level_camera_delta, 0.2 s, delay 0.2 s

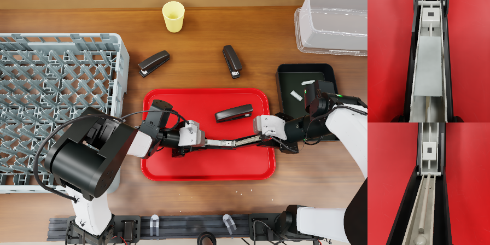R 220 699 171, -57 82 -3, 3 6 100, 27. L 58 769 178, 89 46 -5, -5 -1 -100, 29. Camera 785, 0 95 31, 100 0 0

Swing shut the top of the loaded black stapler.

R453471512506501514498 L497502502500498502471
